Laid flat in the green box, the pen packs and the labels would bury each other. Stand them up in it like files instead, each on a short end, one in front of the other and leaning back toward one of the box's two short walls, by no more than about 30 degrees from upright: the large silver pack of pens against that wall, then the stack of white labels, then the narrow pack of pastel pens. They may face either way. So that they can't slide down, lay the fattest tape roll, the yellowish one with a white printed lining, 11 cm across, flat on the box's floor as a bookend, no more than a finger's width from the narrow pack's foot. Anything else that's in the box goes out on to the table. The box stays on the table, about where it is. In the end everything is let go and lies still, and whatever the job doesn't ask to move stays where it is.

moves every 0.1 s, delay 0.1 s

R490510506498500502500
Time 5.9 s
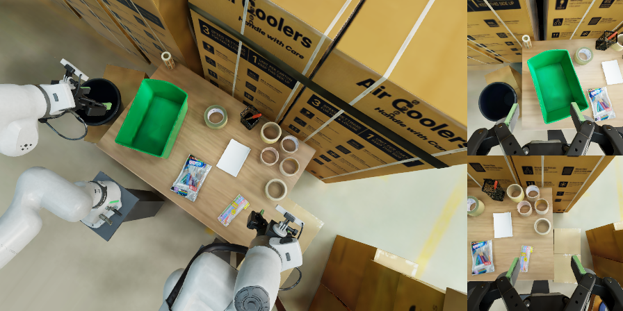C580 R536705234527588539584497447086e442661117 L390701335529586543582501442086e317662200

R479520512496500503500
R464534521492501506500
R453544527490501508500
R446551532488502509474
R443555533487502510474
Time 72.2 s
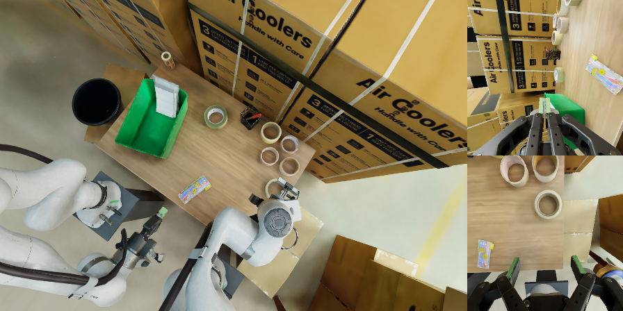C580 R535741242506599509583500444085e463638146 L438744239556518581490598485001e354635239

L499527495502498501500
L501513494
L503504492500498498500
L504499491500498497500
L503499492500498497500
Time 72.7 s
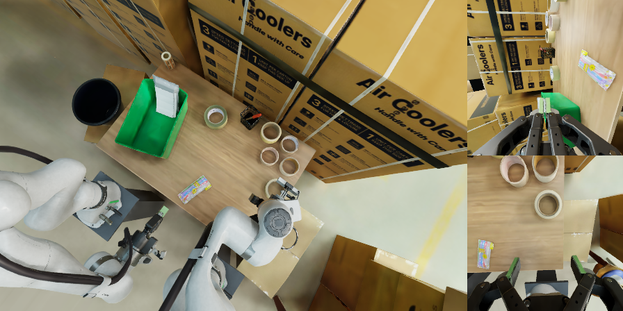C580 R535741242506599509583500444085e463638146 L436752239556518581486598487001e363637235

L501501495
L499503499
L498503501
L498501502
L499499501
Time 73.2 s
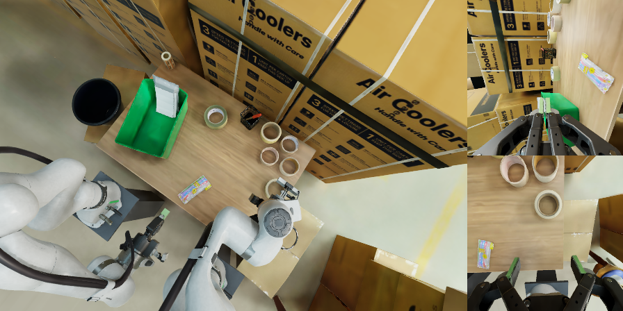C580 R535741242506599509583500444085e463638146 L437752237555517582489599487001e366638234

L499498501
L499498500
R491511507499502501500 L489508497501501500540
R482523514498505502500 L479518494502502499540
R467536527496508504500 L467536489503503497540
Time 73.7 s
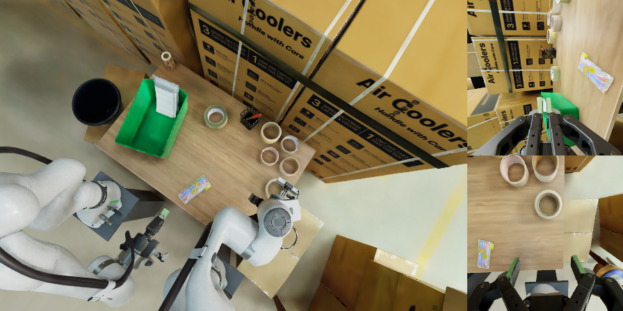C580 R534742242505600508582500443085e463637148 L437753237555517582489599487008e368639232

R457547537495510505500 L458551485504504496540
R446550546495512505500 L458565479506504496540
R440548550495513505500 L461574474507504496532
R434542551496513505500 L469579469507503496523
R431536550496512505500 L476582468508503495515
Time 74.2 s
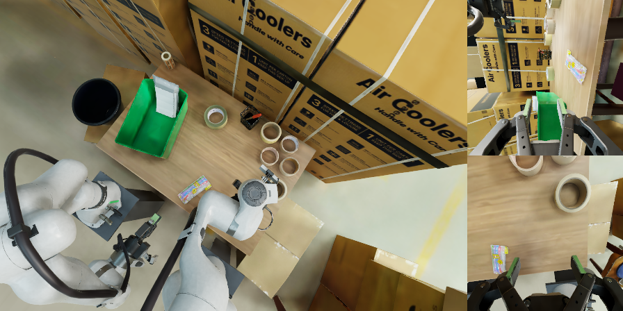C580 R515756255500600501575500434085e469635160 L424769230561511578494599491049e384650219

R427533543496512505500 L481577471508502495507
R424532537497511505500 L485571473507502494500
R422534525498510504500 L488556478506502495500
R421536515498509503500 L490543482505502495500
R424537502498508503500 L496526488504502496500
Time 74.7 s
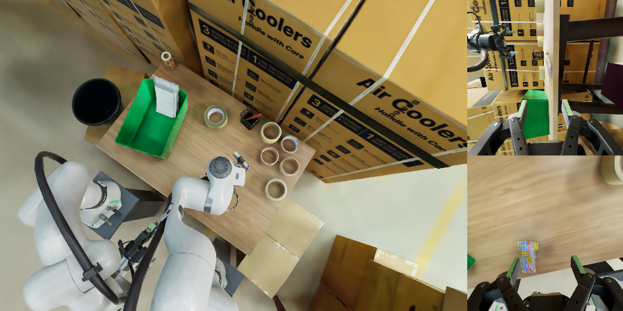C580 R486768267495600495566500425085e473634176 L415793221563504578497600497060e398678198

R428538493499507502500 L500513492502502497500
R439537485500505502500 L504505496501502498500
R448536478500504501500 L505500498
R462530478501504500500 L506499499
R473524480501503500500 L505499499
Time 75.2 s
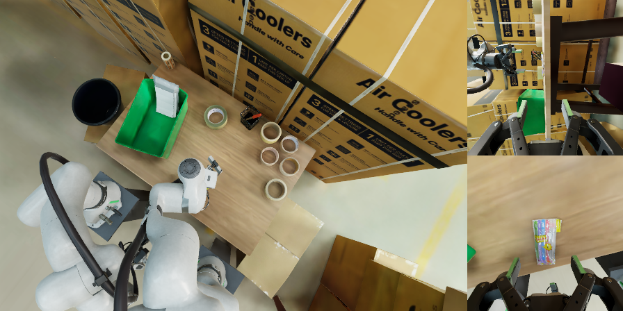C580 R459781264492599492563499422085e472636184 L414799219563502578499600499060e399686194

R486515487502503500500 L505499499
R495508492502503500500 L503499499
R501504496502502499500 L501499498
R503502497502502499500
R503502497
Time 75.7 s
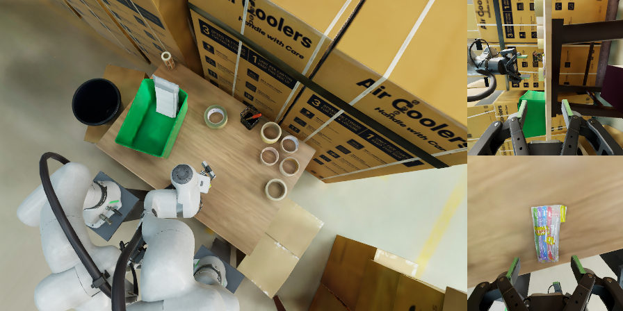C580 R453785261491599492562499421085e472636187 L415798219564500576500600500060e398686193

R503502497
R503501497
R502500498
R501499499
R501498499
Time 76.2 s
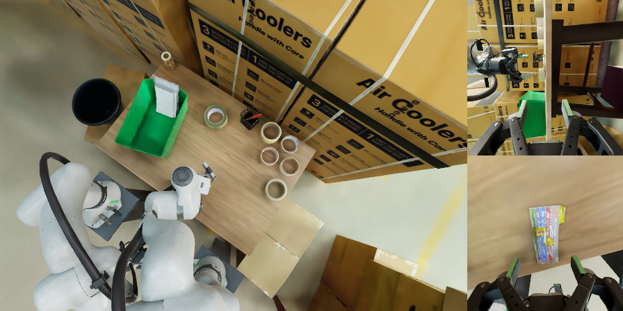C580 R454786260491599493561500420085e472636187 L415798218565500576500600500060e397686193

R501498500
R502498500
R502498500
R502498500
hold
hold
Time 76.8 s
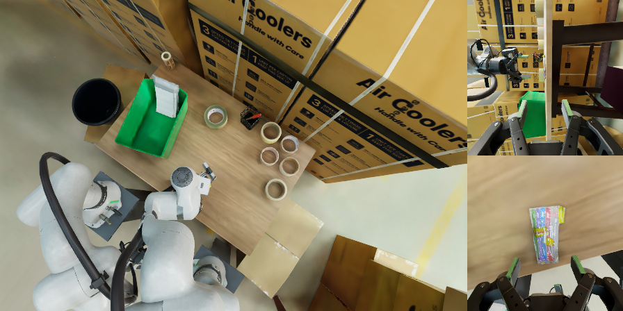C580 R454786260492599494560500420085e472636186 L415798218565500576500600500060e397686193

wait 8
R500508499
R500515499
R501526500
R501535502
R500539504
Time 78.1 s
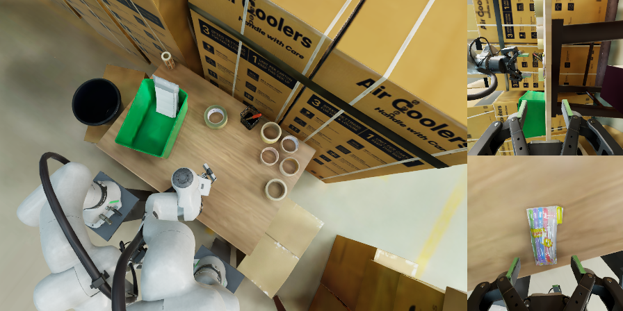C580 R455788259492600494561500420085e472637188 L415798219565500576500600500060e397686193

R499540504
R497534505
R496527506
R495519507
R495512509
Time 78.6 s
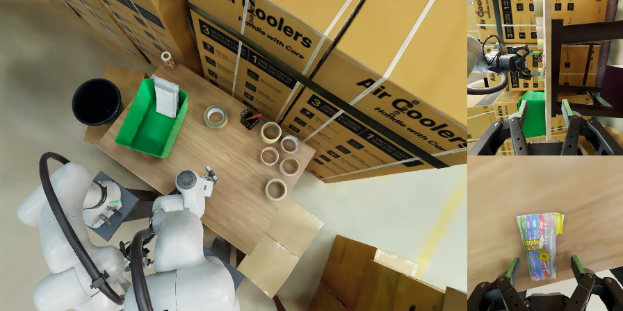C580 R456798258492599493561499421085e476640199 L415798219565501576500600500060e397686193

R495508509
R496506509
R496506508501500500460
R497506508501500500460
R497506506501500501460
